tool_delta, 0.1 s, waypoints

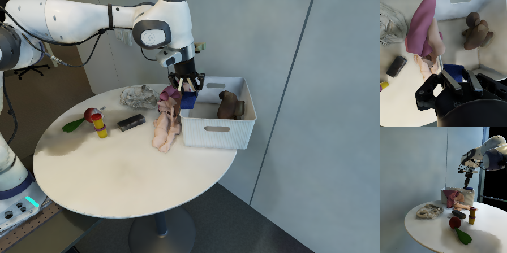R -3 406 729, 14 98 16, 96 -9 -28, 52. Camera 612, 0 62 79, 100 0 0

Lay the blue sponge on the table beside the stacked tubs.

R474455485506494483461
